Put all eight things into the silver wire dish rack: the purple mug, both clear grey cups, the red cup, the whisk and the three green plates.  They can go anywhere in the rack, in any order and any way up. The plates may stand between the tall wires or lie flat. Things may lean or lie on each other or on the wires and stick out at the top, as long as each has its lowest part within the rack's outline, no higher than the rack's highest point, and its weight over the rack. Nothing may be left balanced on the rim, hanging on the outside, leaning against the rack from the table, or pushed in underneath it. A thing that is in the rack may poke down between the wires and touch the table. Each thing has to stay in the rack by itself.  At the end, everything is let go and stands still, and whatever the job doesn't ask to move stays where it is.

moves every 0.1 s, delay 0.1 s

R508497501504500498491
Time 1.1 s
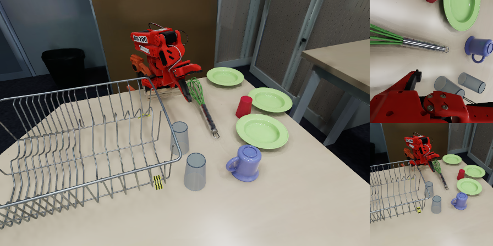C541 R510577361534583456462555574106

R518494503508500497491
R526493505513501497478
R530493506514502497483
R532496508514503498474
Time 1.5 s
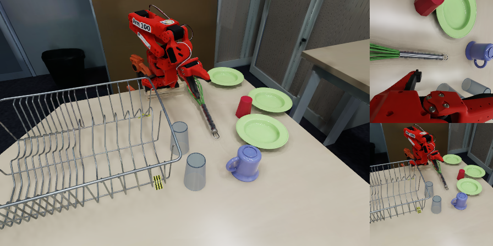C541 R517575362536587466469545584089

R533498509513504498482
R533500511512505498475
R533500512511505497484
R520500508506501499490
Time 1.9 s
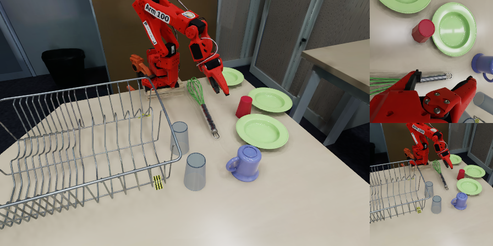C541 R529574364537591479481530594060

R518500508505502499500
R520501510507504499500
R520502511506503500500
R516502510505502501500
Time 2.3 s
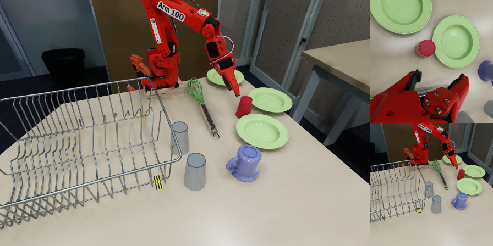C541 R536573367537591484490522597054

R513502508504502501500
R511503507503501501500
R509503507503501501500
R506502506
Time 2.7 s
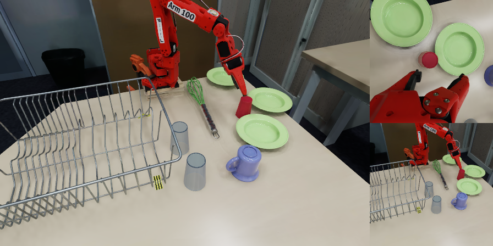C541 R541574368537592486496516599054

R506503505
R507504504500499499500
R509504503
R507503503
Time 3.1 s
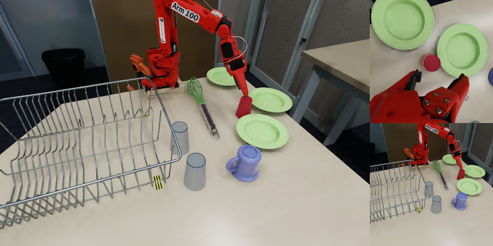C541 R543575369536592487497515599054

R505502503
R503501503
R503500504
R503500503
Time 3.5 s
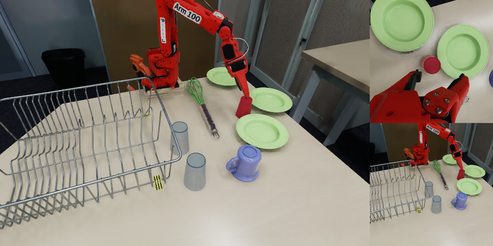C541 R543576369536592488497514599054

R503500503
R503500503
R503500503
R503500503
R503500503
R503500503
R503500504
R503500504
R503500503
R503500503
R503500503
R504508504
R505515504500497500500
R505520504500497501500
R504520503500497502500
R504517503
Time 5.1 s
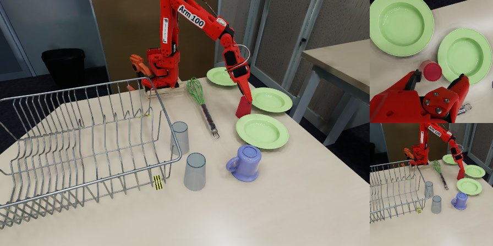C541 R546580369538591487497515599054

R505515503
R503508497500500500486
R500503492500503500486
R502500494499502499460
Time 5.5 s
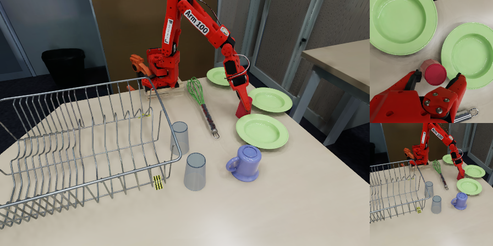C541 R546585369536593488497514599046

R501501497500500500460
R501501500500499500465
R501501500500499500465
R501501500500499500465
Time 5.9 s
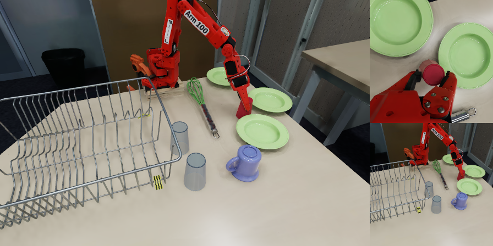C541 R546585367536592487498514599036

R503494505499497499490
R504486511499494499490
R504479512499494499490
R504476511499494499490
R505484507499496498490
R505494504499497498490
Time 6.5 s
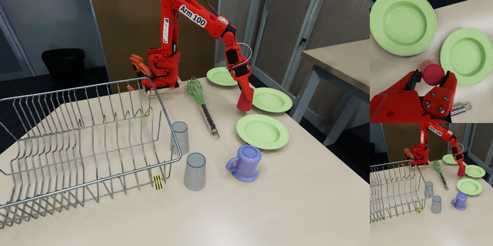C541 R546578370537592488495514599036

R503499503
R503499503
R502499503
R503499503
R503499504
R503499503
R503499503
R503499503
R503499503
R503499503
R502499502
R501500502
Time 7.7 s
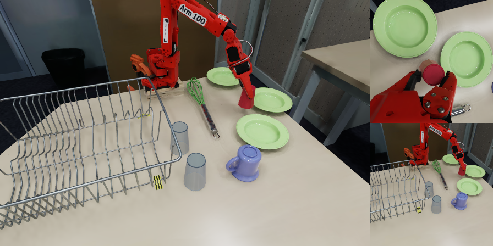C541 R547577370538592488494515599036

hold
hold
R496496491500504501490
R492491480500509501490
R488485473500513500490
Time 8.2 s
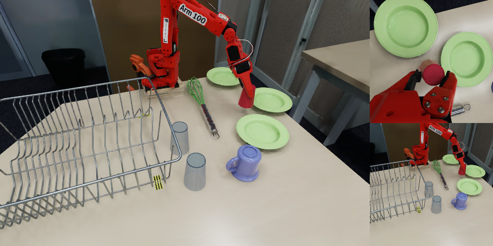C541 R546576369537592488496515599036

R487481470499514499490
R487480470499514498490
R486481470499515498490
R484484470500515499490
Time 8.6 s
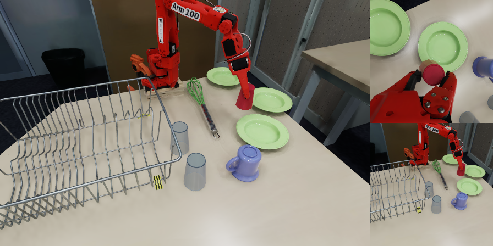C541 R541569359535592481515515598036

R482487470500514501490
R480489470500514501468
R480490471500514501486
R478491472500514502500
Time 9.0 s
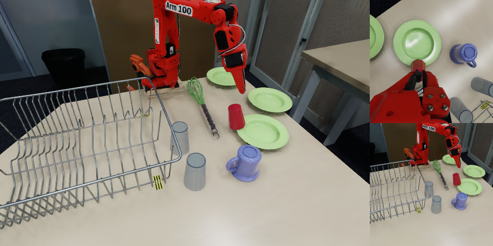C541 R535563347532591473534515593000

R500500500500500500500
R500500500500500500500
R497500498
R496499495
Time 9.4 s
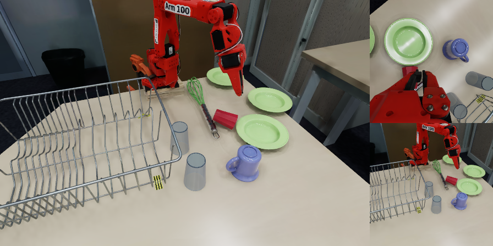C541 R533562344530591472538516591000

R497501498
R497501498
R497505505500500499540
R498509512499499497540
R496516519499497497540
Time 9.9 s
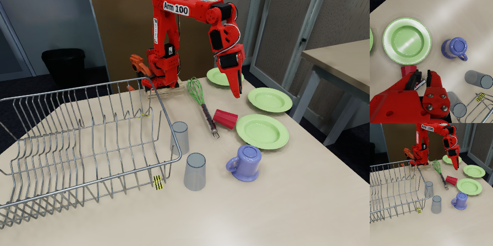C541 R532562345530591472539516591017

R495520524499495496528
R493522524499495497520
R494519521499496498512
R496514515500497498505
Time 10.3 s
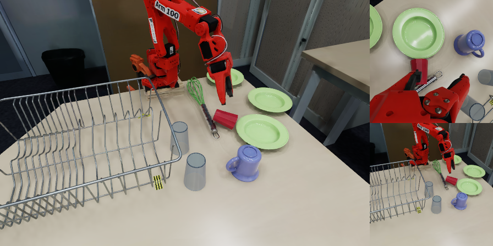C541 R530570353536589471534516593057

R497512512500497499505
R497511510500497498500
R497510509
R497508507500499499500
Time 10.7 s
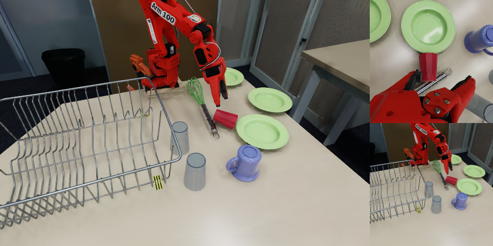C541 R529575358539588472531516594063

R499505505
R499506503
R499507502501499501500
R498509502
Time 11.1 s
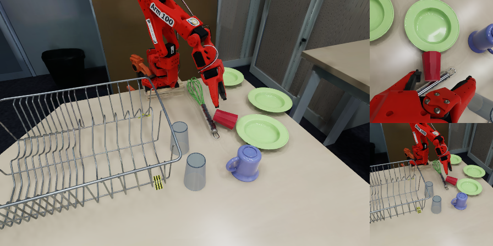C541 R529576359541587472530516594063

R499509502501500502500
R498509503
R498506502
R498504502
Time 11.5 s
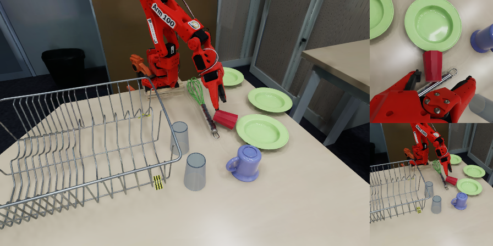C541 R529578359541587473529516594063

R498503501
R499503501
R499502501
R498502501
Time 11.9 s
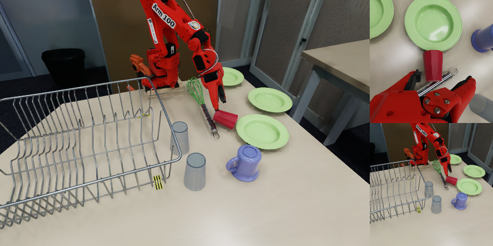C541 R529579359541587473529516594063

R498502501
R499502501
R499502501
R499502501
R498502501
R499502501
R499502501
R501509500
R503516499
R504520497
R506520496500500501500
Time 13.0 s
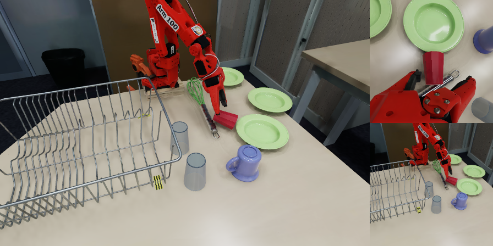C541 R530583359540587473529516594063

R504519497
R504515498
R498509495501503501478
R494504491501506501478
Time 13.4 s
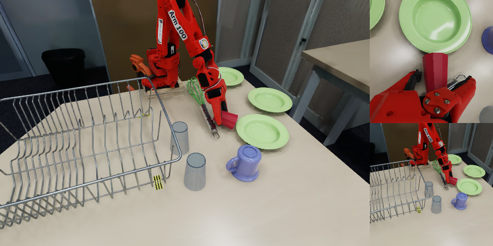C541 R532589357540588473529515594060

R495502493501504501460
R496502496500503501460
R497501498500501500462
R498501499500501501463
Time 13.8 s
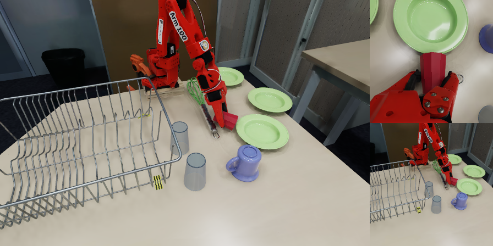C541 R531589356539588472531515594038

R498501498501501501463
R498494498500501500490
R499487497
R498481498
R499477498
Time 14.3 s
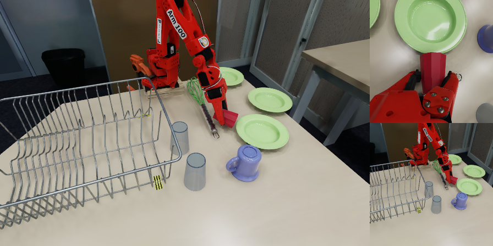C541 R531587356538589473531515594038

R500484496
R500494496
R498499498
R498500498
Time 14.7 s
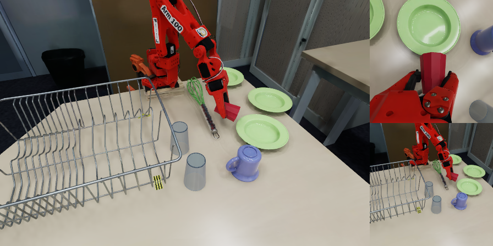C541 R531582356539588473531515594038

R498500498
R498500498
R498500498
R498500498
R498500498
R498500498
R498500498
R498500498
R498500498
R494495492499506499490
R490490486499509498490
R485485479498514497490
R482482475498517496490
R480481473498518496490
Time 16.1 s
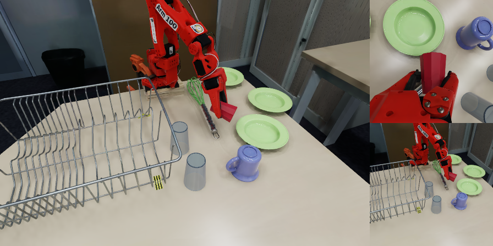C541 R527578350537586466543516589038

R479481473498518496490
R478482474498518496490
R477482476498518496490
R475486476499519497490
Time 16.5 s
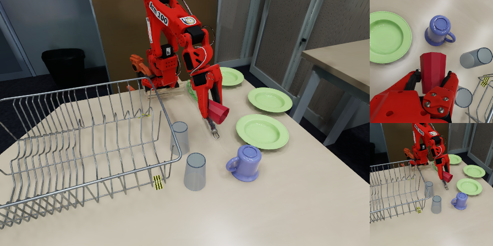C541 R520570340532584456564516576038

R473489477500519497490
R472491478499518497490
R472491478499518497490
R470492479498518497490
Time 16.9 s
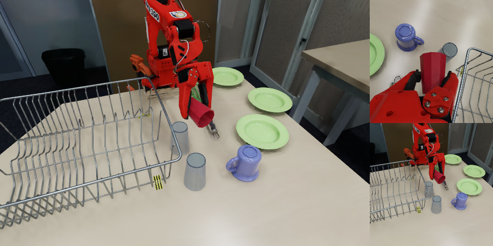C541 R510564331525580446581514557038

R469493479498518497490
R467496479497518497490
R466498479496517497490
R466502482496517497490
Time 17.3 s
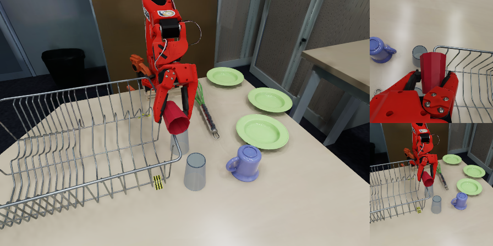C541 R498562323514577438592513537038

R465505484496517497490
R464509486497516498490
R464510487497516498490
R465513489497516497490
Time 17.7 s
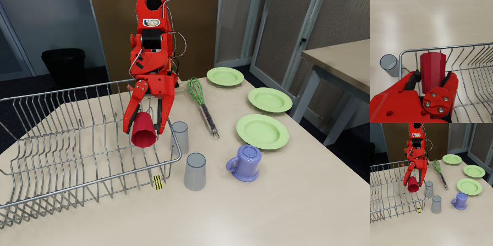C541 R486564317503573432598511516038

R465514490497515498490
R465515491497514498490
R465516491497514498490
R466518492497514498490
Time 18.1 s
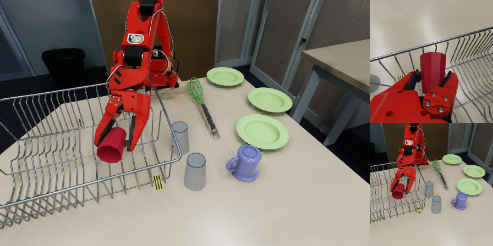C541 R473569312491570429600509496038

R467518492496514497490
R467518492496513497490
R467519492497513497490
R467519492497512497490
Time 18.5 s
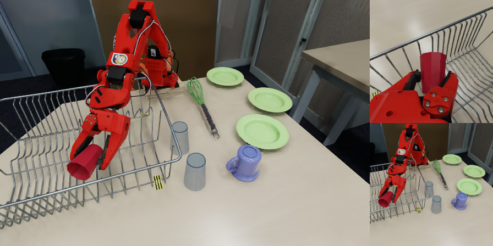C541 R461576308481566427598504479038

R469518493497511497490
R479513497498508498490
R482511498499507498490
R483512498499506498490
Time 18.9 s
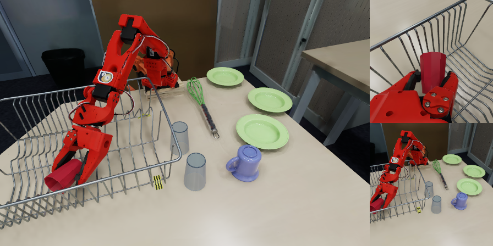C541 R452581305474564428594501467038

R482513500500506498490
R486511501501505498490
R488509501500504498490
R490508501500504499490
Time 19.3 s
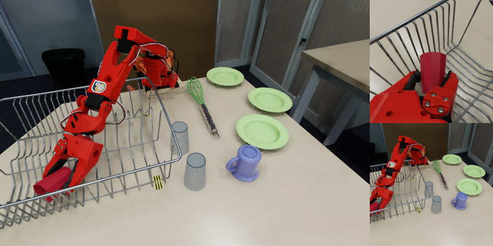C541 R447585303471563428592499462038

R491508502500504499490
R491507501500504499490
R491508502500503499490
R492509503500503499490
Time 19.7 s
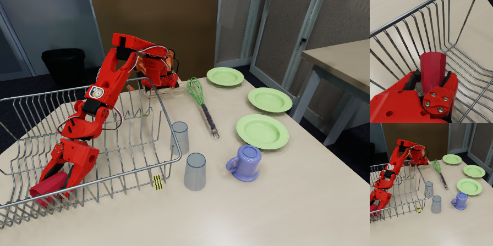C541 R445587303469562428591498459037

R494508503
R495504502501502499514
R496502502500502499513
R496503503500502499512
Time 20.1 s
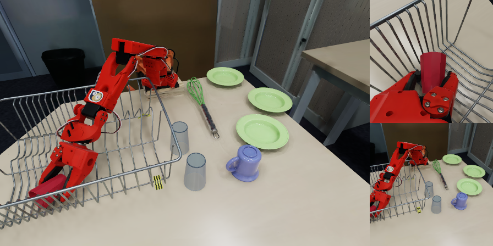C541 R444588302469562428591497458042

R496503503
R496503504
R496503504
R497503503
R496502503
R496502503
R496502503
R496503504
R496503503
R496501503
R496503504
R496502503
R496502503
R497502503
R496502503
R496502503
R497502503
R496503503
R496502503
R497502503
R496502503
R497502503
R496490504501499502500
R496478504502498505500
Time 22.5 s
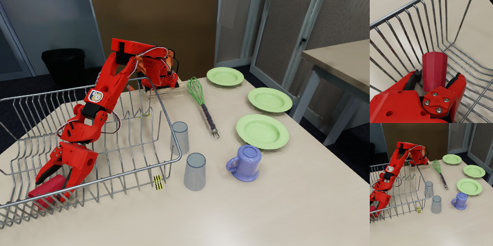C541 R444589303469563429591497458049

R490468509504497508500
R487467516507496510500
R493470515508493511494
R502473510509489511494
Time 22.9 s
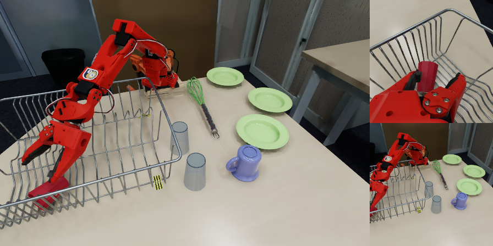C541 R442576306467563430593510465049

R515480502509486510489
R523483495507484508493
R531488492507482507489
R533488490506482507492
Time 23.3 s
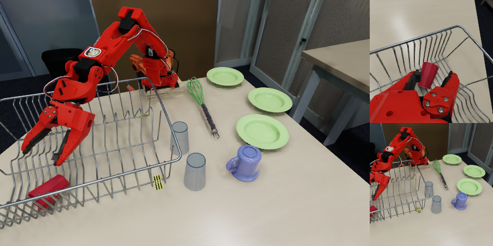C541 R447568306472567432596525485038

R534489491506482507493
R534490491505482507500
R534490492504482507500
R534492494505482507500
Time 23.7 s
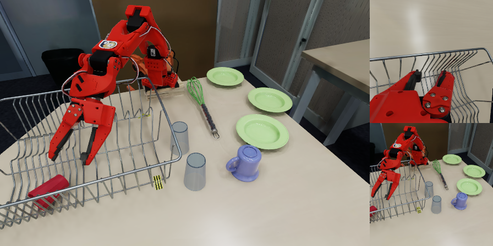C541 R461565303483571432593534513030

R534493496505482507500
R535493496504481507500
R536494498504481507500
R537496500504481507500
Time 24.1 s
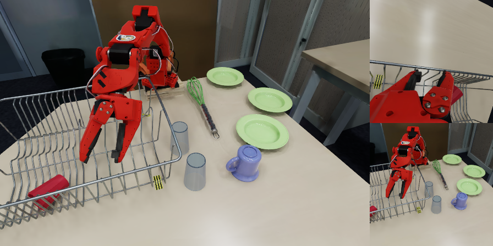C541 R475562301494575434583541538030

R536498502505481507500
R536499503505481507500
R535502505505481507500
R534504506505481507500
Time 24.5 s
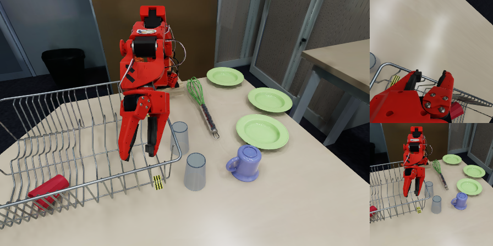C541 R489560301504578437565546561030

R532506509505481508500
R531506510505481508500
R530506512504481507500
R528505512503481507500
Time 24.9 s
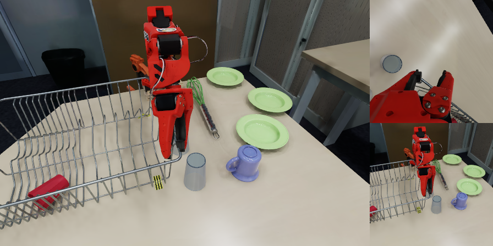C541 R502561304511582444542547578030

R526508513503481508500
R525508514503481507500
R524514515505482508500
R523516515506482508500
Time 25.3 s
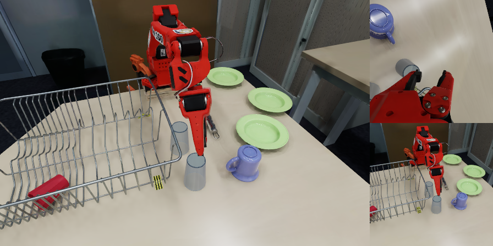C541 R513564309516585451515547587030

R514512510505489506500
R512512508504489505500
R514512508503487506500
R515509507503488505500
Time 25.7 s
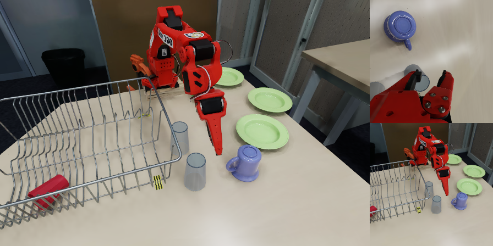C541 R519568313518589458495543590030

R512508506503490504500
R510508505502492504500
R508508505503493503500
R506507505502494503500
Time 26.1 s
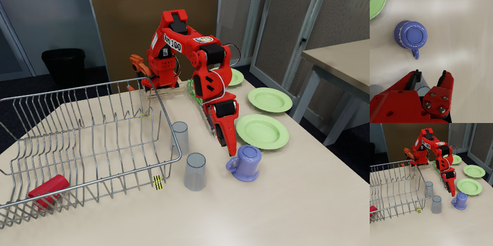C541 R524571315518591462482541590030

R506506504502494503500
R504505503501496502500
R504506502501497501500
R505506500500496501500
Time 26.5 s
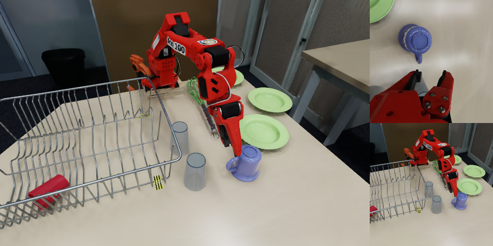C541 R526572316518592465476539589030

R505506501500496501500
R502504501
R501502501
R500502501
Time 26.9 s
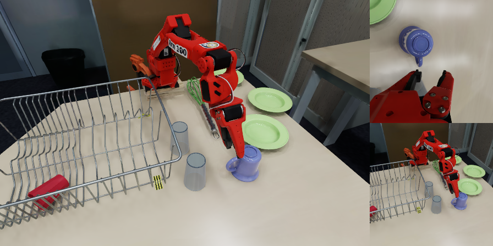C541 R527573316519592465473539588030

R501502500
R501502501
R500502501
R500502501
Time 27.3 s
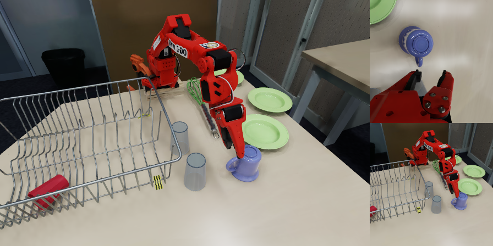C541 R527573315519592465473539588030

hold
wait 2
R500502501
hold
hold
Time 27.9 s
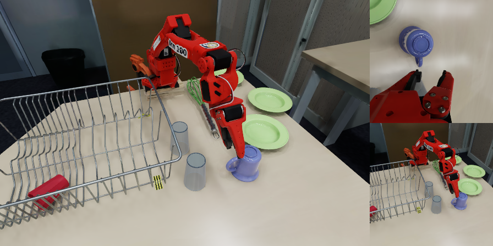C541 R527573315519592465473539588030

R501508501
R501515501
R501519502
R501521502
R501521503
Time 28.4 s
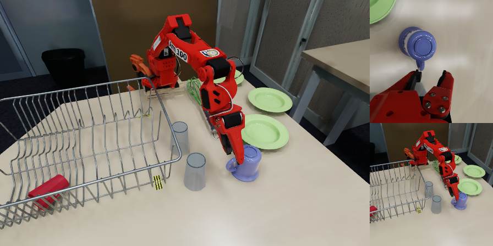C541 R528578315519591464473540587030

R501518502
R501510498501500501483
R500504495502501501483
R500500495501501501475
